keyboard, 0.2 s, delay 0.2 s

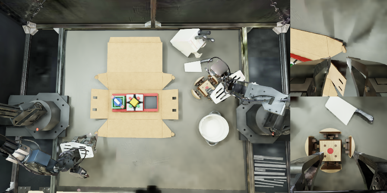R 268 804 131, -23 93 28, 76 -1 65, 64. L -247 807 -84, 32 87 36, -94 35 -1, 27. Camera 860, -3 99 10, 100 3 0

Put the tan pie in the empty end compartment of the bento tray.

R> a2 z2
